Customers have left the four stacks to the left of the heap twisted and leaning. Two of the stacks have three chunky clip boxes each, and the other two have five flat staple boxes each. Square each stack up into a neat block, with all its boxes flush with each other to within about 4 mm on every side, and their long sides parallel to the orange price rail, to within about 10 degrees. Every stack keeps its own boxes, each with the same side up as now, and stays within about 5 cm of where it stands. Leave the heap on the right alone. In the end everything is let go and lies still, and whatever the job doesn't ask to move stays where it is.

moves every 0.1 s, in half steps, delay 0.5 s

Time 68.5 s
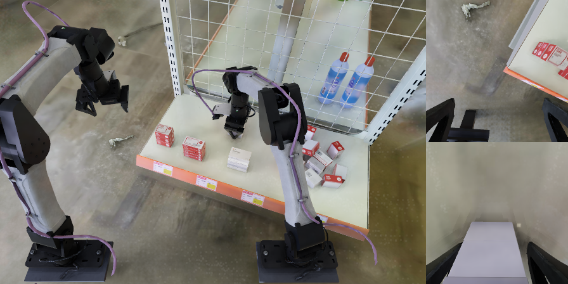C553 R525697413500600501529499596063 L422651390501600506599499511089

R498492500
R498492500
R498492500
R498492500
R498492500
R498492500
R498492500
R498494500
R498492500
R498492500
R498492500
R498492500
R496492502
R496490502
R496490502
R496490502
R496490502
R496490502
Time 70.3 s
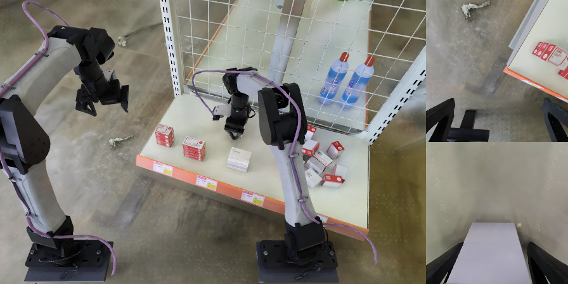C553 R525698413500600501529499596064 L422651390501600506599499511089

R496492502
R496496502
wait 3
R503468488492500499526
R507434475485500496526
R506400479487500495513
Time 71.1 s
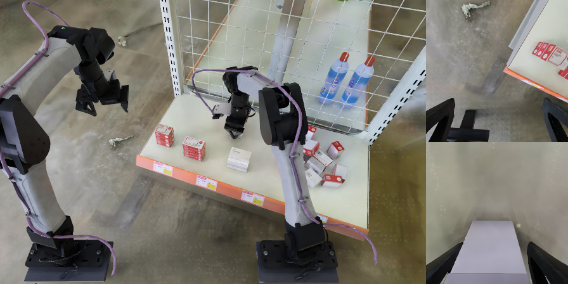C553 R525697413500600502529498596064 L422651390501600506599499511089

R506386481490500497500
R518388478496518498500
R531392474500536500500
R556394463505570506500
R574390463513598509500
